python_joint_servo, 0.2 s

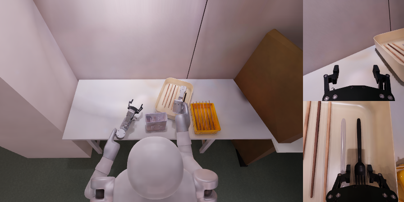R joints 40 -5 -4 -71 36 66 -56, 634 -257 45, 57 -31 -76, -35 -93 12, 34. L joints -13 23 26 -94 -11 2 -1, 588 97 137, 90 -43 8, -39 -88 -26, 69. Camera -81 16 1206, 54 -2 -84, -4 -100 0
right.servo_j([0.694, -0.081, -0.067, -1.242, 0.623, 1.150, -0.980])
right.gripper.move(0.034)
left.servo_j([-0.224, 0.409, 0.446, -1.641, -0.195, 0.030, -0.025])
left.gripper.move(0.069)

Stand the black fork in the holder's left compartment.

right.servo_j([0.695, -0.011, -0.151, -1.225, 0.772, 1.100, -1.045])
right.gripper.move(0.033)
